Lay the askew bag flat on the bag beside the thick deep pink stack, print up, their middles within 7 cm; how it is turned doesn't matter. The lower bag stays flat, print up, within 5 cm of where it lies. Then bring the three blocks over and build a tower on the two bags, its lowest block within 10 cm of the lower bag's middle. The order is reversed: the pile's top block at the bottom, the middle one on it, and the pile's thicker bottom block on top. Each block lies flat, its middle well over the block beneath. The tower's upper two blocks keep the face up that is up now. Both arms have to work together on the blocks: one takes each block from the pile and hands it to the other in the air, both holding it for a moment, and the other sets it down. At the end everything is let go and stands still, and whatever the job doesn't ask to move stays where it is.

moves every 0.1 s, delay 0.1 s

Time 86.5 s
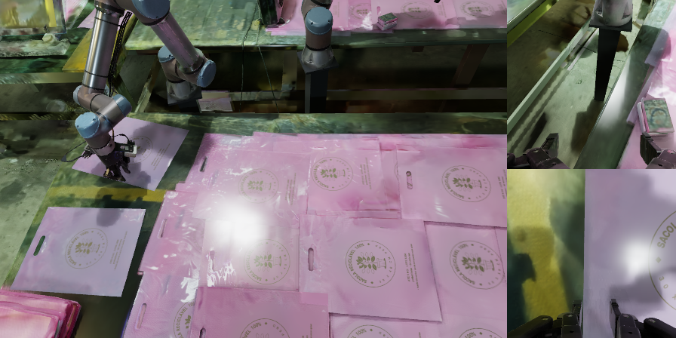C555 R340781444500600500535500594032 L669740627454587483465500594088

R500501497
R500502497
R500502497
R500502496
R500502496
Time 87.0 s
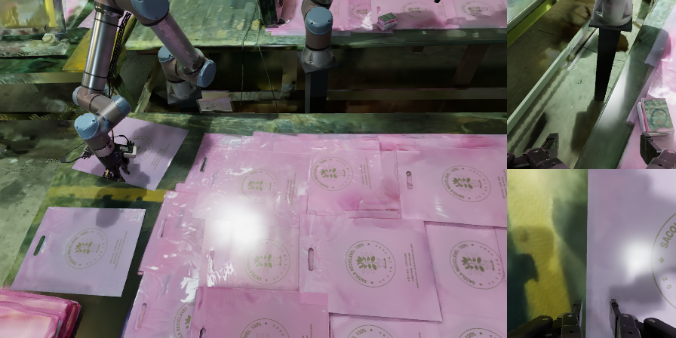C555 R340782443500600500535500594032 L669739626454587483465500594088

R500501496
R500501496
R500501496
R500501497
R501502498
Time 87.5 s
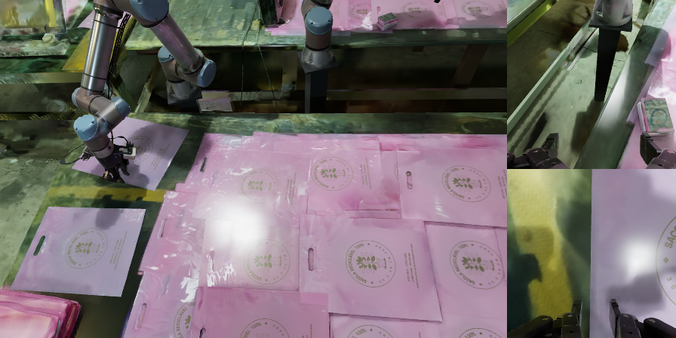C555 R339782442500600500535500594032 L669739626454587483465500594088

R501503499
R501504500
R501504500
R501505500
R501505500
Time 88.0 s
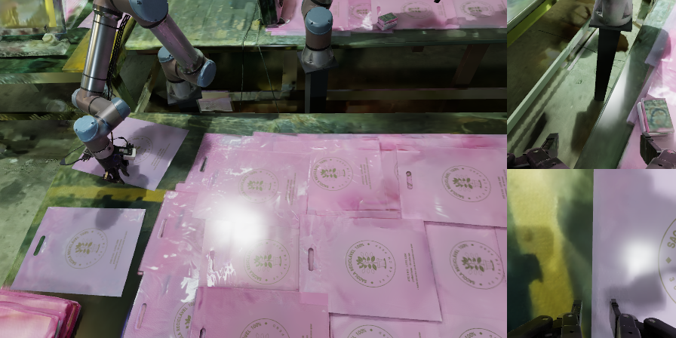C555 R339783442500600500535500594032 L669739626454587483465500594088

R501504501
R502504501
R502504501
R502505501
R501505501
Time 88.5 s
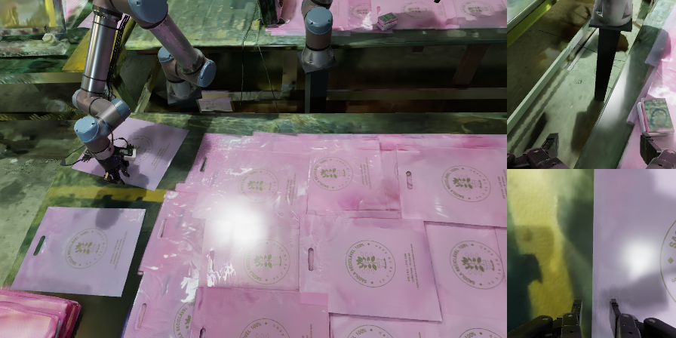C555 R339784442500600500535500594032 L669739626454587483465500594088

R501505501
R501505501
R501504501
R501504501
R502505501
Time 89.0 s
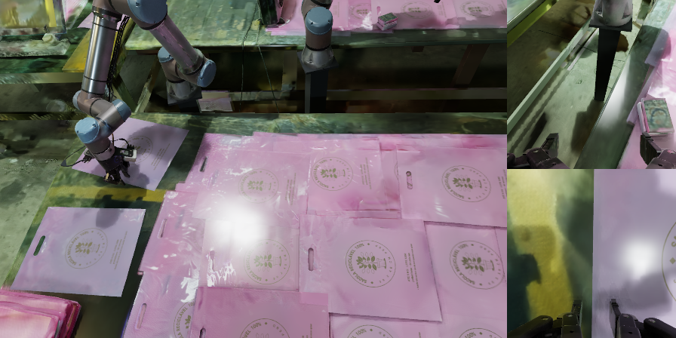C555 R339785442500600500535500594032 L669739626454587483465500594088

R502505501
R502505501
R501505501
R501505500
R501505500
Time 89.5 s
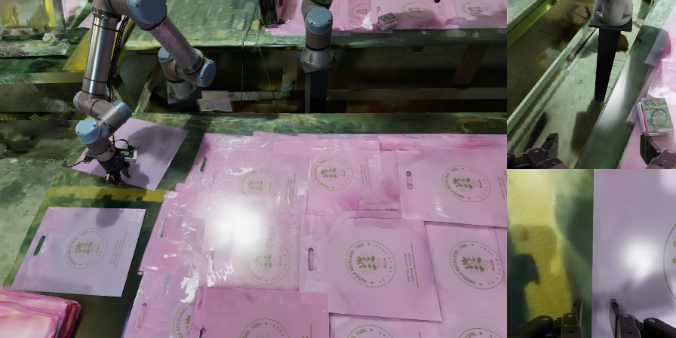C555 R339786442500600500535500594032 L669739626454587483465500594088

R501505500
R501505501
R502504501
R502505501
R502505501
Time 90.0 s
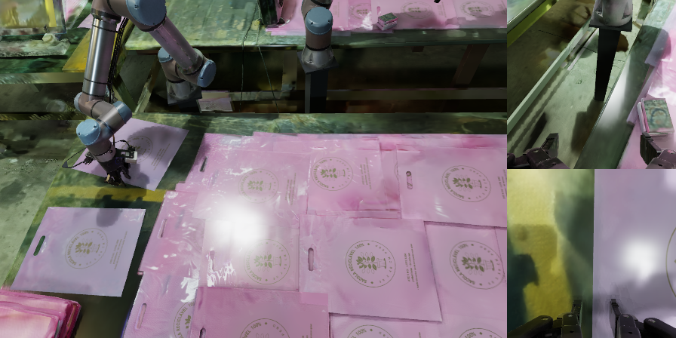C555 R339787442500600500535500594032 L669739626454587483465500594088

R502505501
R502505501
R502505501
R501505501
R501505501
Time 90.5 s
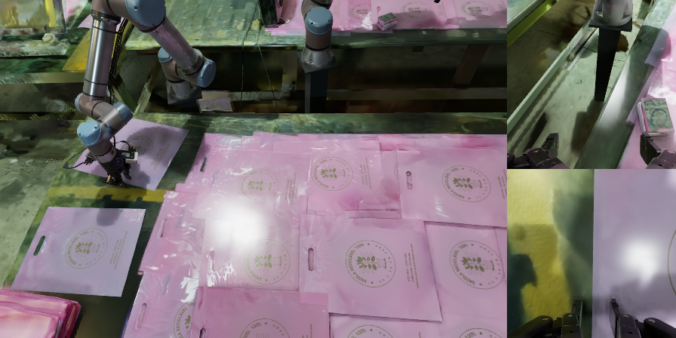C555 R339788442500600500535500594032 L669739626454587483465500594088

R500500500
hold
hold
R501498501
R501498501
R501498501
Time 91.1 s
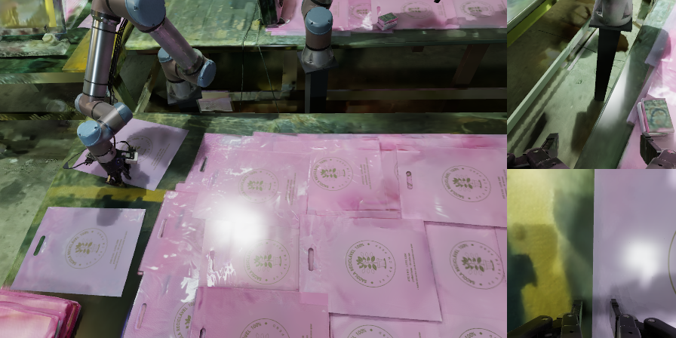C555 R339788442500600500535500594032 L669739626454587483465500594088

R501497501
R500497500500500500468
R500498500500500500468
R500498500500500500468
hold
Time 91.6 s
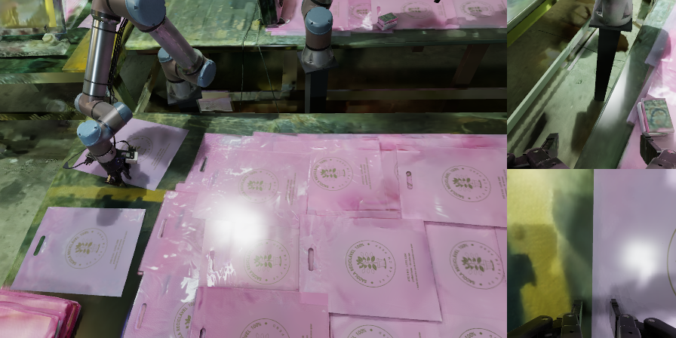C555 R339788442501600500535500594026 L669739626454587483465500594088

R500499500499500500480
R500499500499500500492
R500499500499500500492
R501500500500500500492
hold
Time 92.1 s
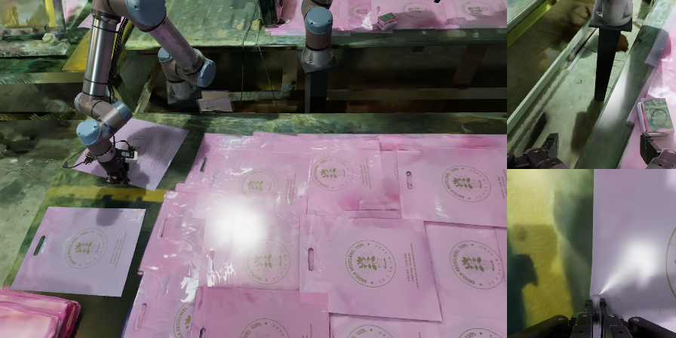C555 R339787442500600500535500594009 L669739626454587483465500594088

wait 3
R499495497
R498488495
R495477487
R493466481
R490463466497498501492
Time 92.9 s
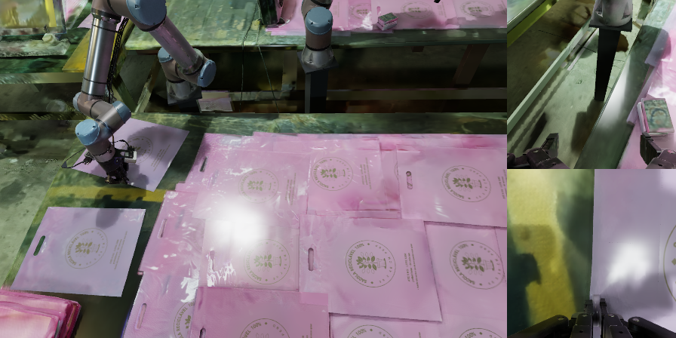C555 R339785441501600500535500594009 L669739626454587483465500594088

R487464454495495502492
R484474438492492502492
R483483426490489503492
R482493417488488503492
R482497411487487503492
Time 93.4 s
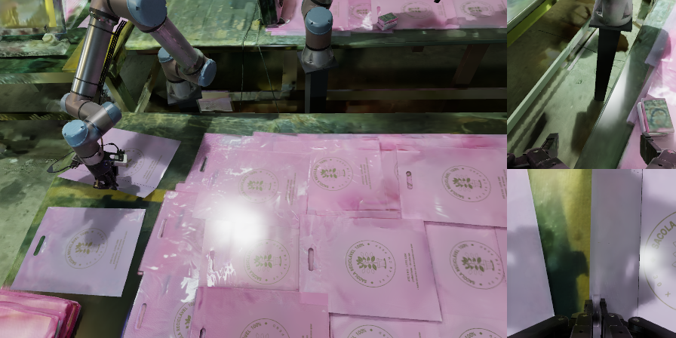C555 R335776426499600494530506595009 L669739626454587483465500594088

R483500408487488503492
R485501407487489503492
R487503407488491503492
R489504406489493502492
R492504406489495502492 L497504505500500500488
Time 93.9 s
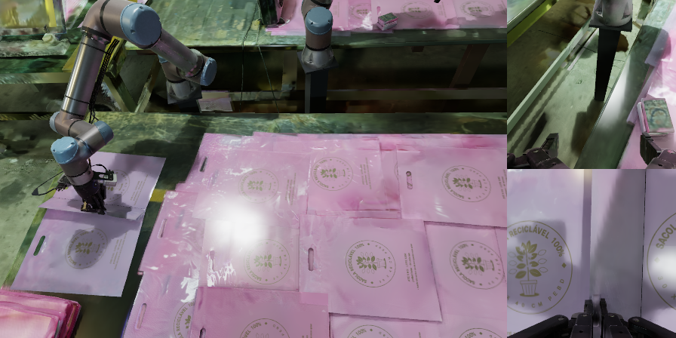C555 R329775399497598481518519596009 L669739626454587483465500594088

R494505406490496501492 L494508510500500500488
R495505406490496501492 L483519526500499500488
R496506406490497501492 L474529540
R496506406490497501492 L462540556
R496507406490497501492 L454549569
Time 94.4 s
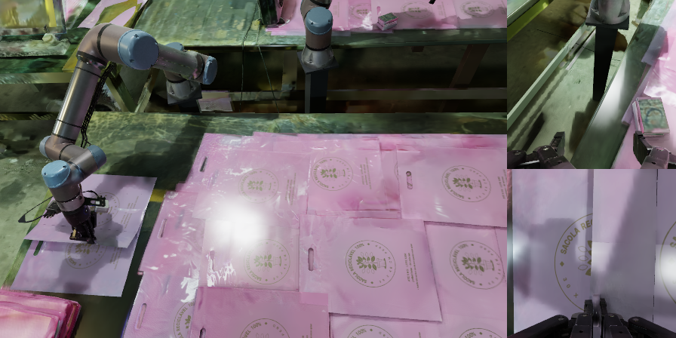C555 R327776371496595471513530595009 L666743632454587483465500594076

R496506410490497501492 L451552572
R497506413491497501492 L451551572
R498506429493498501492 L459542558
R498505444494498500492 L467533546500499500500
R499505463496499500492 L478523530
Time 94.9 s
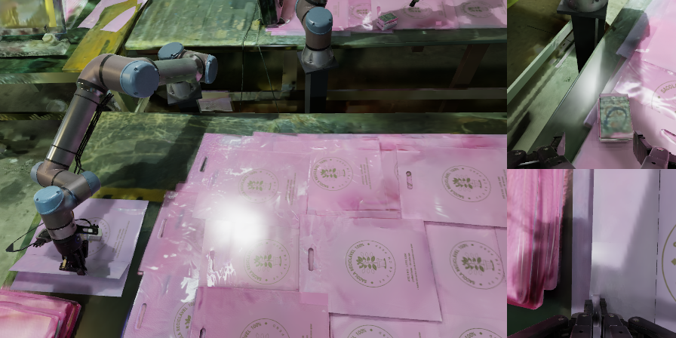C555 R325777344495592461510539592009 L653757652455587483465500594076

R499504478 L487514518
R500503488 L493508509
R500503495 L496504504
R500503498 L498502502
R500502499 L498501501
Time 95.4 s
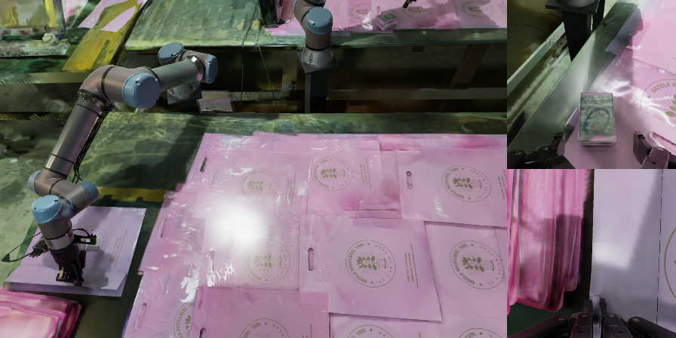C555 R325778337496591459510542590009 L650762658455587482464500593076

hold
hold
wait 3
R500506500 L498505498
R499512498 L495510497
R499518496 L488523494
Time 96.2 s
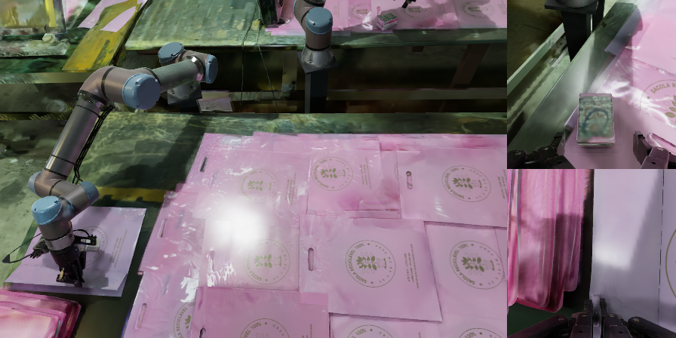C555 R325779337496591459510542590009 L649762658455587482464500593076

R499522495 L482534491
R499517495 L481537490
R499512496 L481536490
R499507498 L485530492
R499503498 L488524493
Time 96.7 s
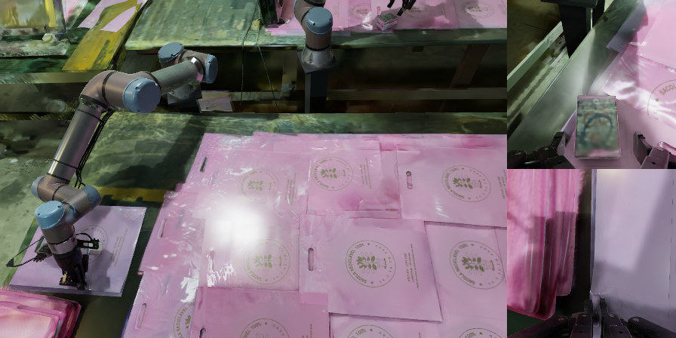C555 R325784336496591459510541591009 L644771656455587482464500593076

L492517495
L495511497
R500500499500500500516 L497506498500500500460
R500500500500500500516 L499503499500500500460
R500500500500500500516 L500502499500500500460
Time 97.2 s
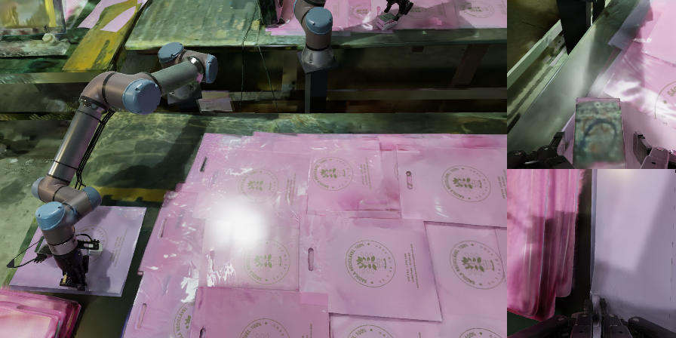C555 R324784336496591459510541590009 L641776655455587482464500593076

R500500500500500500516
R500500500500500500507 L500500499500500500460
L500500500500500500460
L500500500500500500460
L500500500500500500460
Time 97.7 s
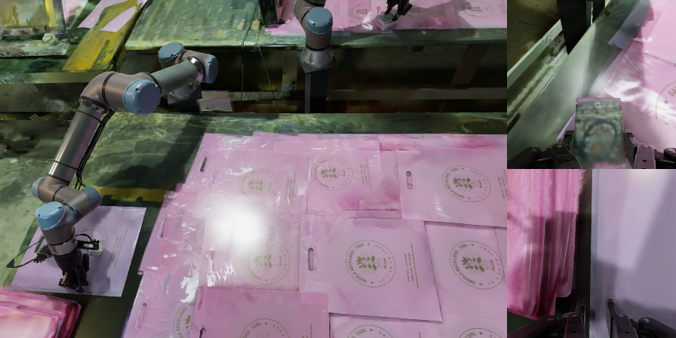C555 R324784336496591459510541590024 L641777655455587483464500593057

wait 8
R501493503 L500492500
R501487506 L500486500
R503469515 L500466496
R505450523 L501447493
R521439537503509500540 L500438470
R535434549506517499540 L499434448
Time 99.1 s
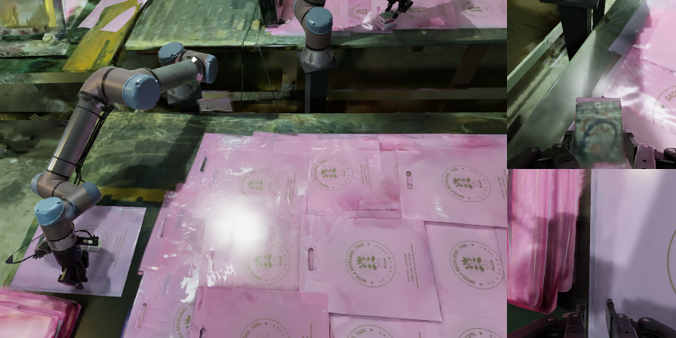C555 R326779338496591459510541591024 L641771653454587482464500593057

R556441558511529498540 L497443423
R574451563514537497540 L496453406
R584461566516543497539 L493462395
R591467567517546497526 L492468389
R594470568517547498512 L489472387
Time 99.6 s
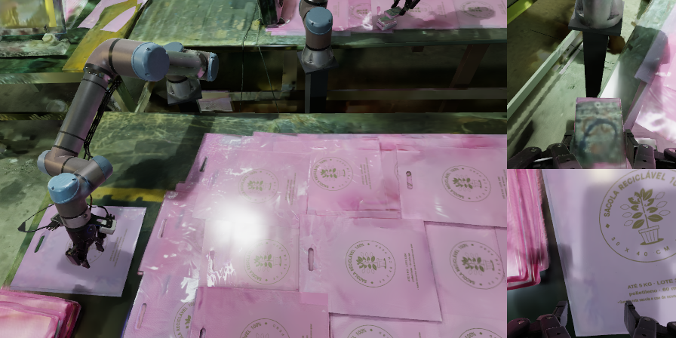C555 R343764354488595472538530588064 L640755631455587483464500593057

R596472568518548498512 L485475386
R597473568518548498500 L480478386500499500490
R597473568518548498500 L475480386
R597473568518548498500 L468483387
R598473567518549498500 L463486388
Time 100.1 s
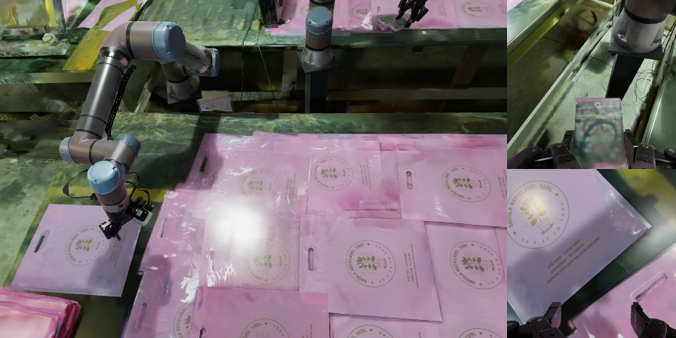C555 R372757374484599498577513563076 L636748597455587482463500593057

R598474568518549498500 L456489391
R599474568518549497500 L451491393
R600475568518549497500 L445494395
R600476567518549497500 L441496397
R600477567515545497500 L436497400
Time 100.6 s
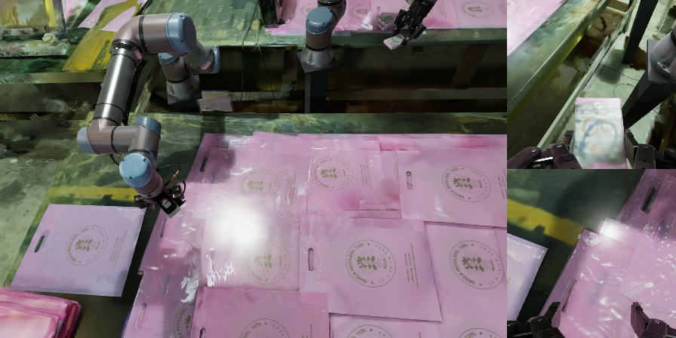C555 R402750393493597523598502518076 L622745564455588482463500593057

R600478566513542497500 L433498402500499500490
R600479566509538497500 L430499404
R600481567507536497500 L427500406
R601482567506534497500 L424501409
R601483566505533497500 L421501411
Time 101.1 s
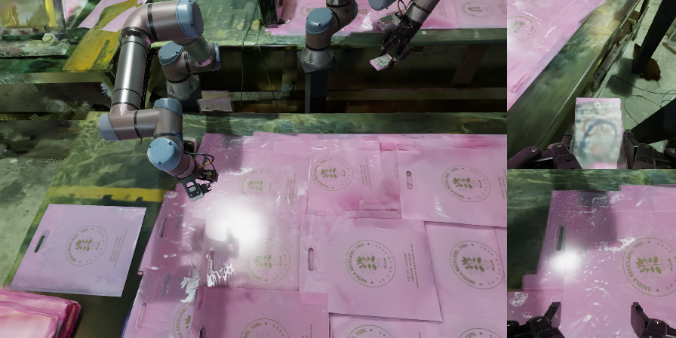C555 R432744412510593535597499475076 L602745534455588482462499593057

R601485566505533497500 L418502414
R601486566504532497500 L415502416
R600487566504532497500 L413503419
R600487566504532497500 L411504421
R600487566504532497500 L409505423499499500490
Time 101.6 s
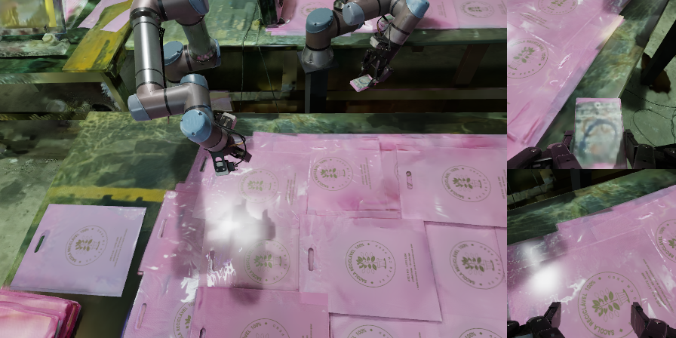C555 R463741431524591533583499444076 L578746508455588482462499593057

R600488566504532497500 L408505424
R600488567504532496500 L407506424
R600488567504532496500 L407505425
R593488562504530496500 L414504429
R586489558503528497500 L420504434
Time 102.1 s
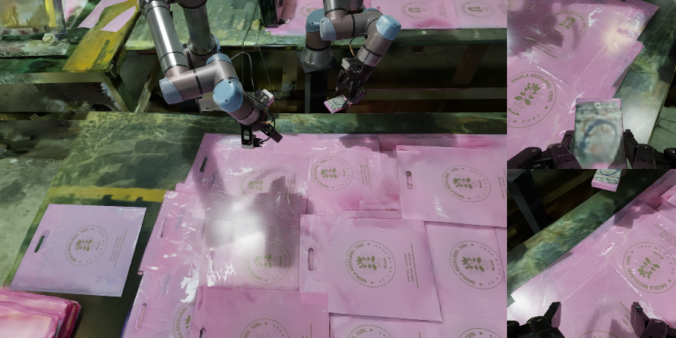C555 R493738450537589526560499420076 L550748486456588482462500592057

R569491546503522497500 L436503448
R553492536502517498500 L451502459
R534494524501511499500 L468500473
R520496515501507499500 L481499484
R510497508500503499500 L490498491
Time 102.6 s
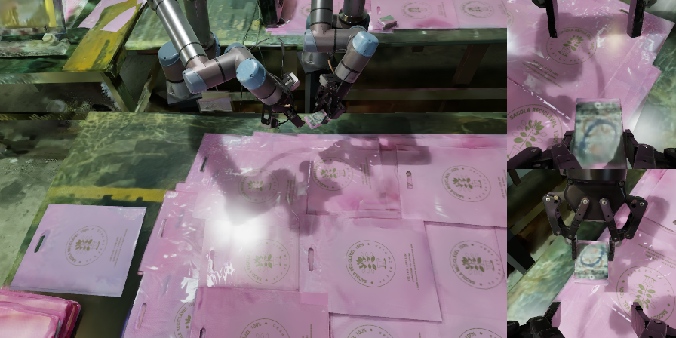C555 R513736462544588520541500409076 L532750472456588482461500592057

R505497504 L495498495
R502497502 L498498497
R501498502 L499498497
R501498501 L500498498
L501498499
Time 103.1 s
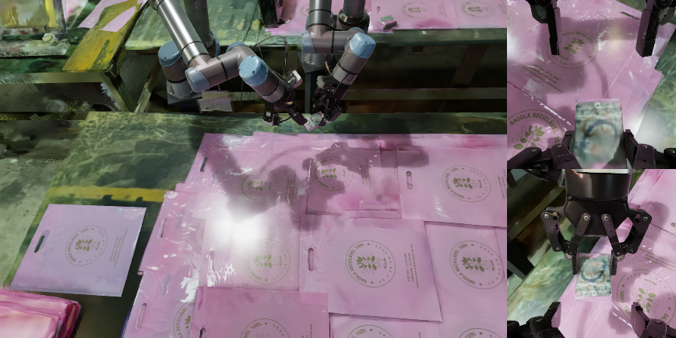C555 R515735464545587519539500408076 L530750470456588481461500592057

L501499499
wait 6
R503506501
R506511503
R514524506
R520538510
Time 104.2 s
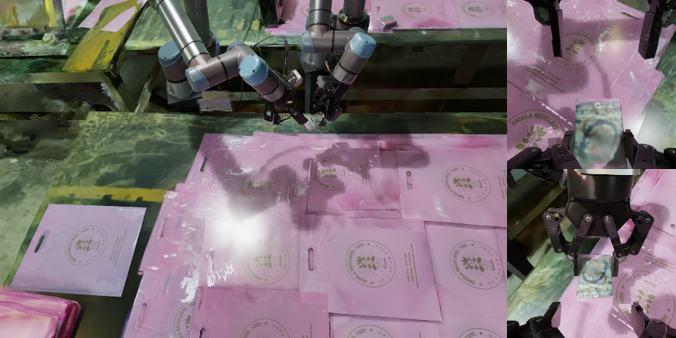C555 R516735464545587519539500408076 L530749470456588481461500592057

R522542510
R521542510
R517536508
R514529507
R509521505
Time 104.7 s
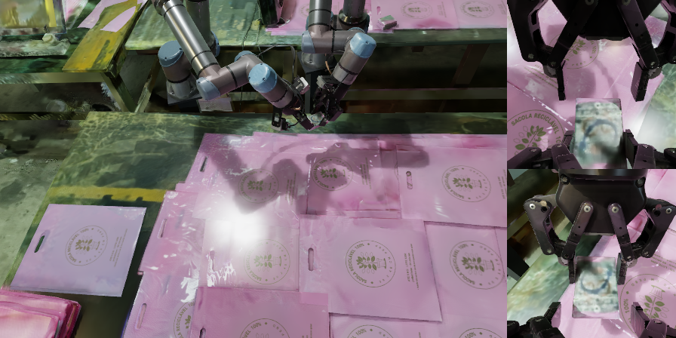C555 R522746467545587519539500408076 L530749470456588481461500592057

R506514503
R503509502501501501460
R501506501501501501460
R500504501501500501460
R500503501
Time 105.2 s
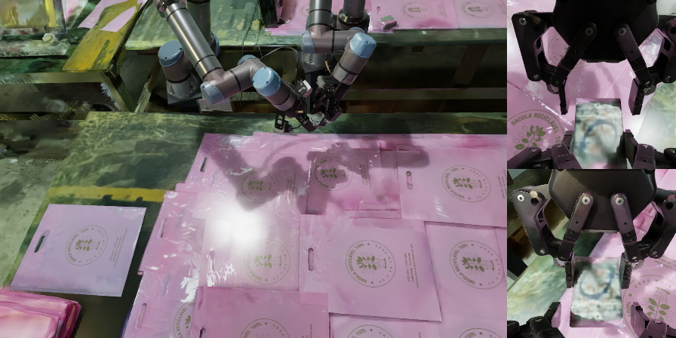C555 R523749467545587519539500408069 L530749470456588481461500592057

R500502500500500500460
R500501501500500500460
R500501501500500500460
R500501501500500500460
hold
